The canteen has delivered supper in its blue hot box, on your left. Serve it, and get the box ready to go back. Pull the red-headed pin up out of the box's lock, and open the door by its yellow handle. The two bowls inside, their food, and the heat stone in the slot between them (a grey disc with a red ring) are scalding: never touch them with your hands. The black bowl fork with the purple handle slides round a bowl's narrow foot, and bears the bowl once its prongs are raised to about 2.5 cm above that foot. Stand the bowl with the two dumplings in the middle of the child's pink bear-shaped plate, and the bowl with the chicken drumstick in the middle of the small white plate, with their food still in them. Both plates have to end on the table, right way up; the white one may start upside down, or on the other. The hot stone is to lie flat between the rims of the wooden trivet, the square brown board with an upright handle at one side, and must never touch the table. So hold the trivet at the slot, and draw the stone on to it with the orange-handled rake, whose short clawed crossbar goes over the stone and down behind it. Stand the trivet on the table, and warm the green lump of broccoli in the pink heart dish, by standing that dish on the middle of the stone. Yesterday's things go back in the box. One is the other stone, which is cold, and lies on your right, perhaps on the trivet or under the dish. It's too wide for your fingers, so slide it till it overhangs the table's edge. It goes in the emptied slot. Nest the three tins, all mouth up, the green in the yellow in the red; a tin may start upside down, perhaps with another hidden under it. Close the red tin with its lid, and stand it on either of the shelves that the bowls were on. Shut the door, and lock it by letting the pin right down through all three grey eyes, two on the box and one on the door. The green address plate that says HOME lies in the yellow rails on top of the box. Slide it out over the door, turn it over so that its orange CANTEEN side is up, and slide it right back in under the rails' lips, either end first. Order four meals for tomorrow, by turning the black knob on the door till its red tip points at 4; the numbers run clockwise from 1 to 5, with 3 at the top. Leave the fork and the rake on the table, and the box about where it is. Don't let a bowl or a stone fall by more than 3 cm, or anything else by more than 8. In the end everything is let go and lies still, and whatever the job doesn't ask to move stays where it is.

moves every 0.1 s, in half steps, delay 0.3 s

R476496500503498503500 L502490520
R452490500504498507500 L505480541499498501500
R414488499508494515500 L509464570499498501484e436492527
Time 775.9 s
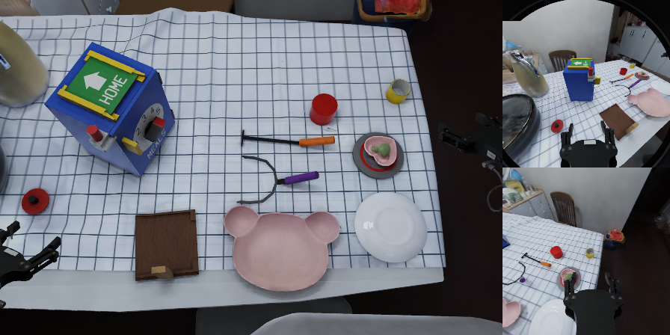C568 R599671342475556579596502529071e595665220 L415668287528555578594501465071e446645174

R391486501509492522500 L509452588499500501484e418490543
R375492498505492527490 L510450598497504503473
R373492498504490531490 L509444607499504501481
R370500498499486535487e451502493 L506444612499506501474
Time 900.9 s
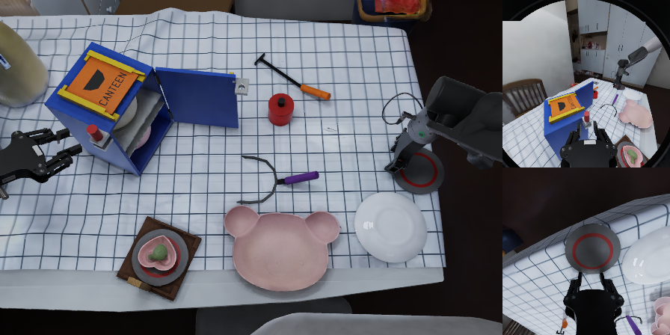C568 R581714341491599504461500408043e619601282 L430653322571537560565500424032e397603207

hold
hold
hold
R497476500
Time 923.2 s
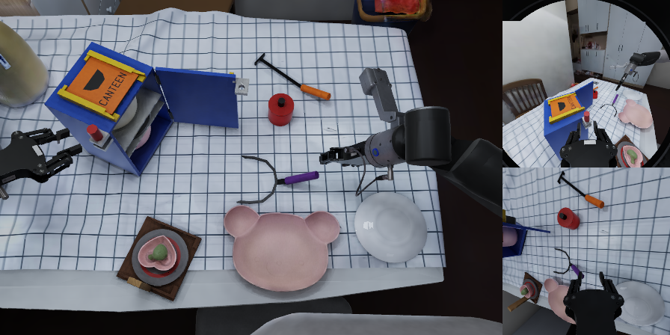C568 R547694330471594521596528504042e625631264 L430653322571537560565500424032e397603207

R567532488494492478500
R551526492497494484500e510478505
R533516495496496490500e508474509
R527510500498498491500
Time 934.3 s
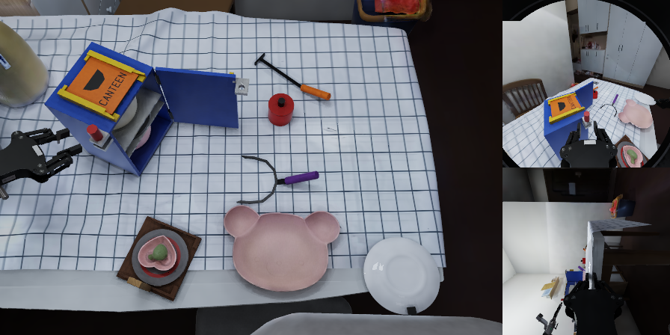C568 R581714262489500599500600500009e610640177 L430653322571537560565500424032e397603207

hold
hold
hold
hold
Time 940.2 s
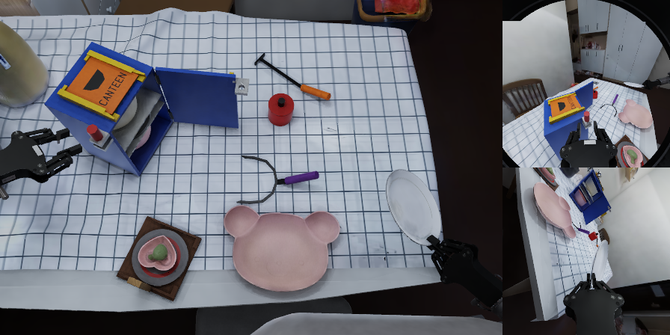C568 R586694292437527573523417551003e625629181 L430653322571537560565500424032e397603207

R520522522524462473497e550500584
R520520522520460474498e567476596
R519526512513454470498
R520522517509458471498
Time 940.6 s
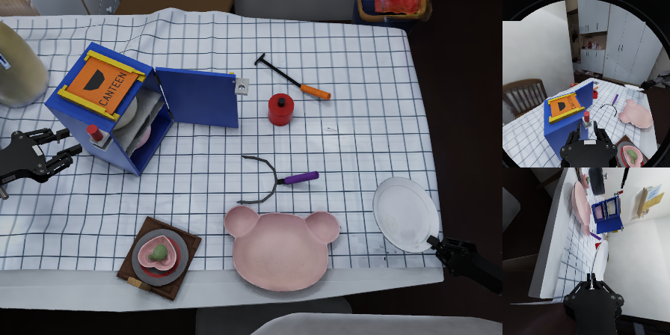C568 R588700294423527558493406534003e627636192 L430653322571537560565500424032e397603207

R520514520506464473498
R515508516503472482498e529470565
R509502513501480486498e522472552
R508502509501488489498
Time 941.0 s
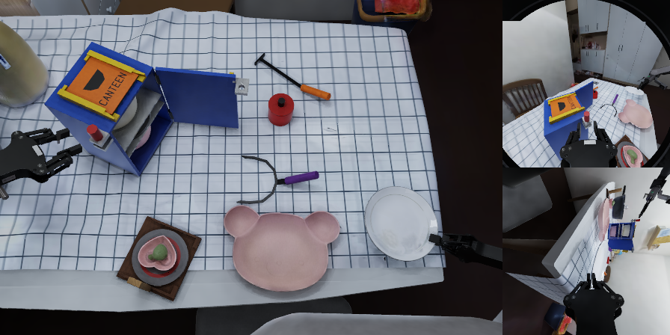C568 R592706295415541535464409520003e638632209 L430653322571537560565500424032e397603207

R504500507500492494498
R501500504
R502496506e505490509
R501496504e505490506
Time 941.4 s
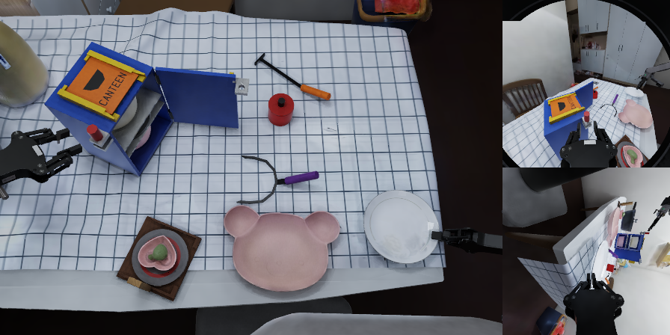C568 R594707296416549523453413514003e641628218 L430653322571537560565500424032e397603207

hold
R500498503
R501498504
R501498504
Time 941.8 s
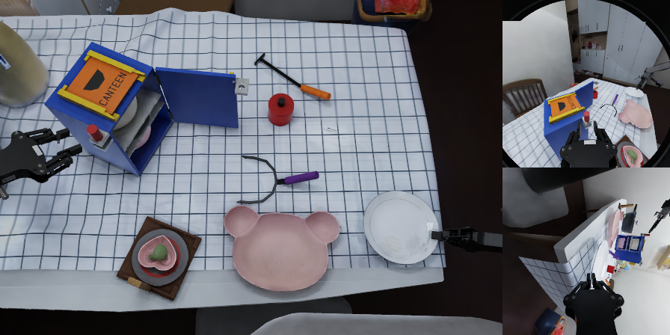C568 R594707297416550522452413513003e642627220 L430653322571537560565500424032e397603207

R500498503
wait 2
R500512500
R500526500
R499524501
R497516505
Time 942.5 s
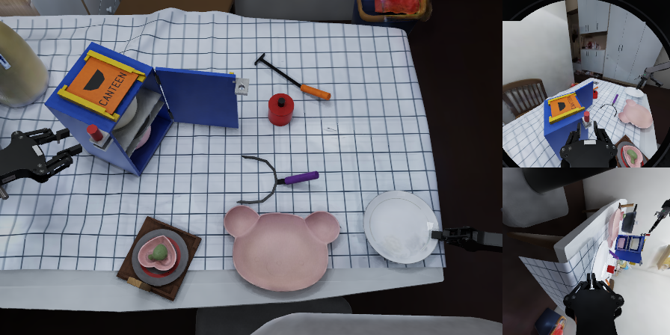C568 R594708297416550522452413513003e642627220 L430653322571537560565500424032e397603207

R498506504e502498511
Re504494510
hold
hold
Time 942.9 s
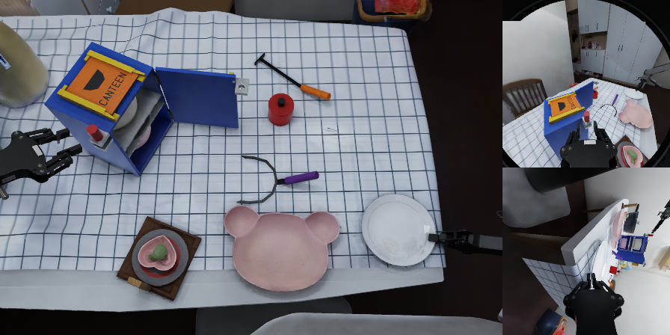C568 R594712296416549522452413513003e640630221 L430653322571537560565500424032e397603207

hold
R501500501500500500514
R501500501500500500509
R501500501500500500505
hold
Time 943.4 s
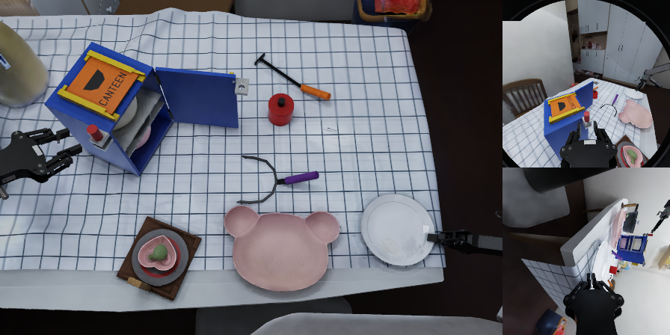C568 R594712296416549522453413513003e641629222 L430653322571537560565500424032e397603207

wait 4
R519486494
R539472490
R542472493
R533478495501504499500
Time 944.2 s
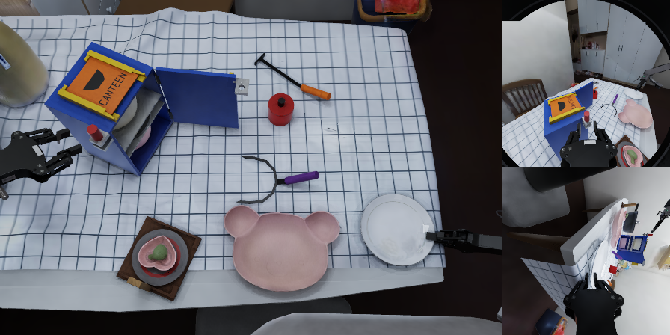C568 R594712297416549522453413513011e641628222 L430653322571537560565500424032e397603207

R516476515503514500500
R503472527504522502500e514464485
R479470543502534509510e508474479
R464476550495540512510
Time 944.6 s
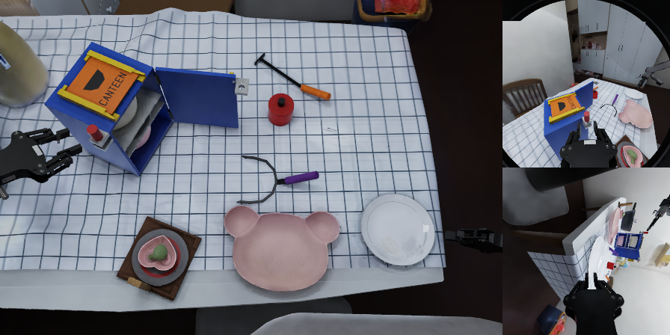C568 R601706297416549526453413514011e644623221 L430653322571537560565500424032e397603207

R436482551488540519513
R416486553482540524508
R402490547470534527509
R397492541464526526506
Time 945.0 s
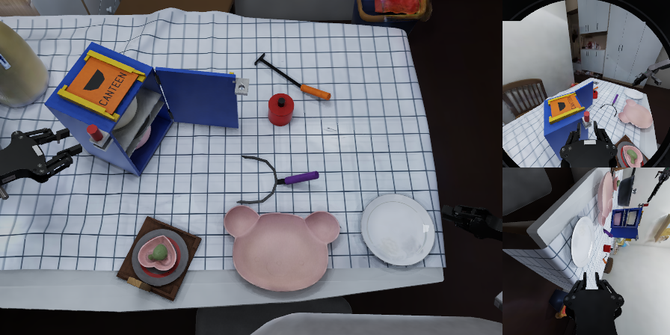C568 R597700309423544547465410526021e645620217 L430653322571537560565500424032e397603207

R396490539460520522507
R396492533456516520500
R399488528456510517500
R404488524455508516500
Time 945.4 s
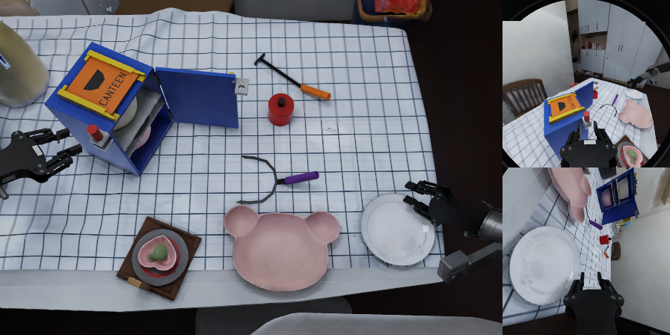C568 R579700318430544555490416554032e641628216 L430653322571537560565500424032e397603207

R411488523452506513500
R412488519451504511500
R417486521453502510500
R420488518451502508500
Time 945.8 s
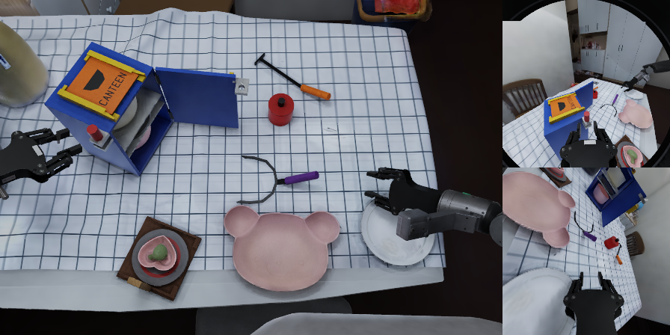C568 R560700322429555543504442581035e636637224 L430653322571537560565500424032e397603207

R428488516457502506500
R437488513461500505500
R454490509470498502500
R465490509480500502500
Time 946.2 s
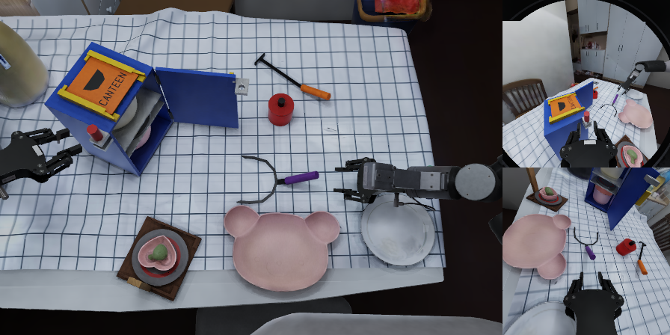C568 R545700324427564522509476597035e627645237 L430653322571537560565500424032e397603207

R477494504486500502500
R483496502491498502500
R493498501
R494498500
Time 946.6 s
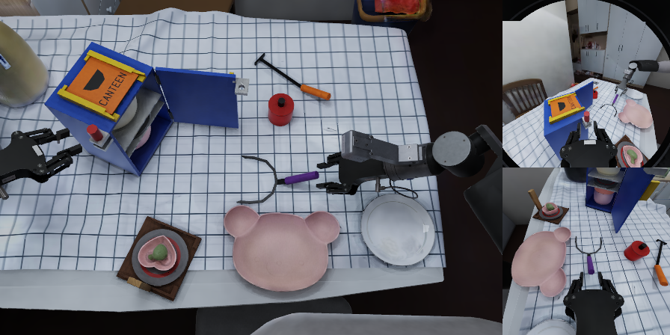C568 R537699325426567509509497600035e620648247 L430653322571537560565500424032e397603207

R497500497
hold
R483512499
R469524501
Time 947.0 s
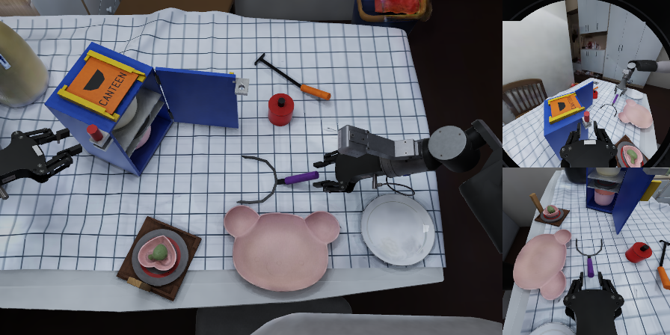C568 R536699326426567507508499600035e618649249 L430653322571537560565500424032e397603207

R464524502499500501494
R467520502499500501494
R474516501500498500494
R482512500e497496511
R490504501501500501471e504494507
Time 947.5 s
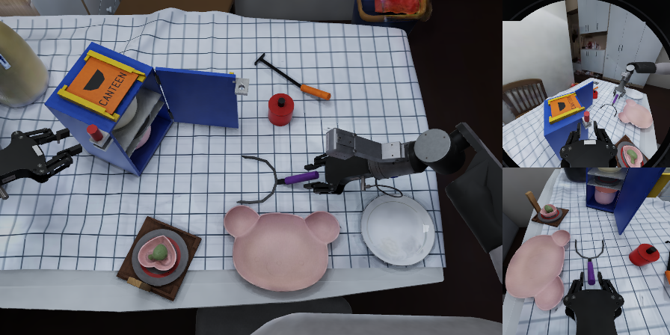C568 R531703326426567507509500600032e615650250 L430653322571537560565500424032e397603207

R500502500500500500472
R501500499500500500484
R500500500500500500485
R499500499500500500485
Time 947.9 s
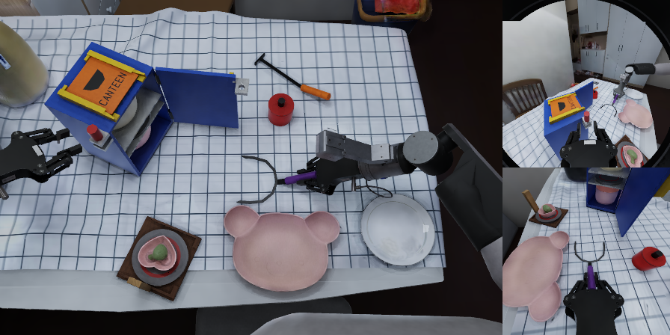C568 R527705326425566507508499600016e614650252 L430653322571537560565500424032e397603207

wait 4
R500474500
R500446500
R497442503
R494452502
R473462503500504503490
R453462504501506504490
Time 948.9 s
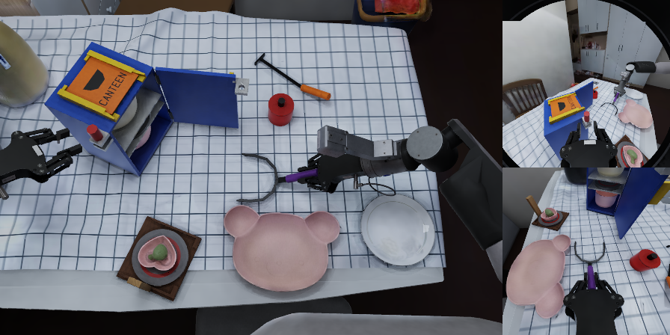C568 R527700326426567506508500600016e615649252 L430653322571537560565500424032e397603207

R420452504500512506490
R399444507498518507490
R382438506500520506490
R381438507498524504490
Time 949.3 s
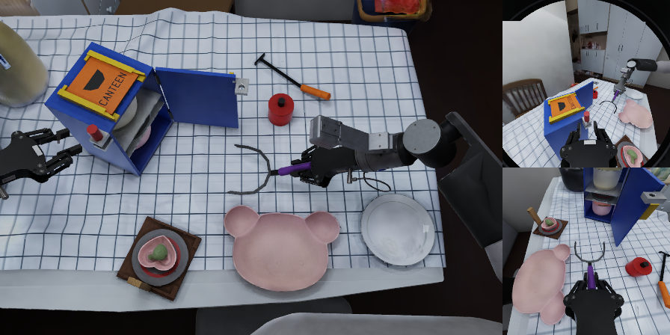C568 R521692327426566510513500599016e613650253 L430653322571537560565500424032e397603207

R385436506500522503490
R396440504501520499490
R419450502501514499490
R438458499503508500490
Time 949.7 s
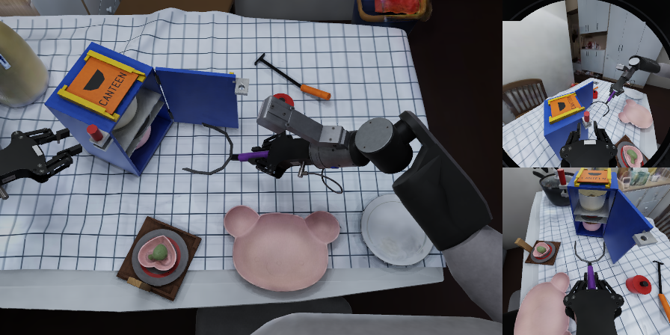C568 R500682329428566522531502595016e600655256 L430653322571537560565500424032e397603207

R462474502503506500490
R472480498503502500490
R486490499
R494492500
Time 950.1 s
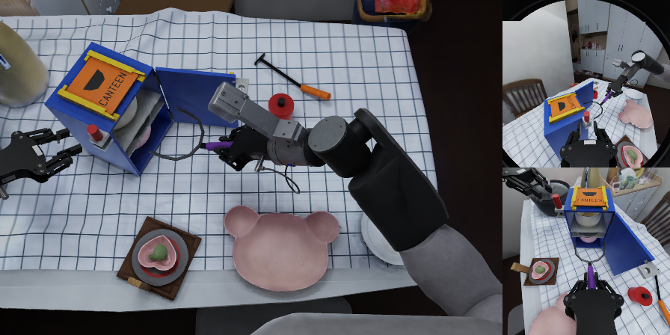C568 R486674330432567530541500591016e586657259 L430653322571537560565500424032e397603207

R499496501
hold
hold
hold
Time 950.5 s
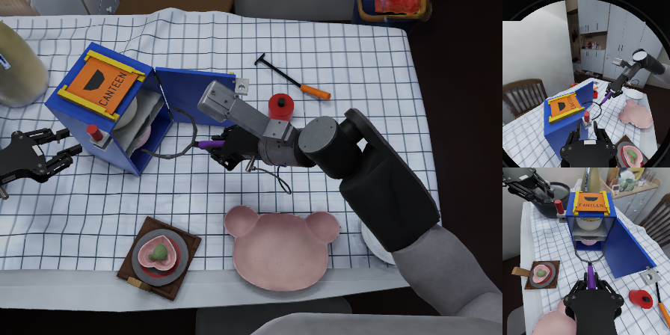C568 R484672330432567531542499591016e583657260 L430653322571537560565500424032e397603207

R480498504
R461498510504498502490
R449498515
R449500521
R448498522
R448496522
R448498522
